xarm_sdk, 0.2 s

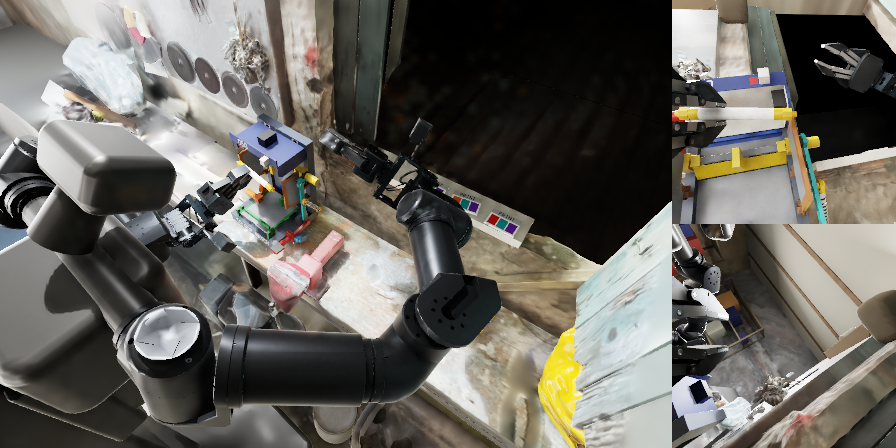R 460 -62 373, -25 89 37, 76 42 -50, 28. L 375 148 211, 88 -23 42, 46 14 -88, 13. Camera 12 -461 824, 48 41 -77, 65 -76 0
right.set_servo_cartesian([459.9, -62.3, 372.9, -53.4, -51.6, -14.3])
right.set_gripper_position(222)
left.set_servo_cartesian([375.1, 147.6, 211.0, -64.5, 13.3, -98.7])
left.set_gripper_position(107)

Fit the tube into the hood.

right.set_servo_cartesian([459.9, -62.4, 373.0, -53.4, -51.7, -14.4])
right.set_gripper_position(229)
left.set_servo_cartesian([375.0, 147.7, 211.0, -64.5, 13.3, -98.6])
left.set_gripper_position(0)
